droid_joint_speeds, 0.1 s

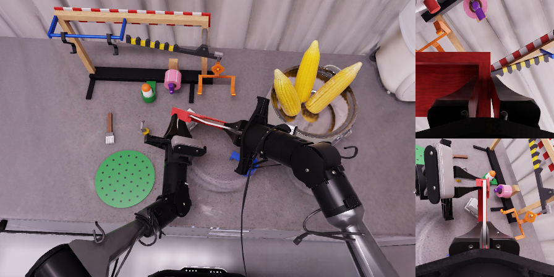R joints 22 94 -90 28 45 104, 406 -55 230, 54 58 -61, 83 -24 50, 4. L joints -43 112 -63 -56 -58 68, 464 75 150, 100 4 0, -3 86 51, 14. Camera 139 0 772, 40 -1 -91, 3 -100 2

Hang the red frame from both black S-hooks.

[0.02, 0.06, -0.01, 0.01, -0.06, -0.01, 1.00, 0.00, 0.00, 0.00, 0.00, 0.00, 0.00, 1.00]
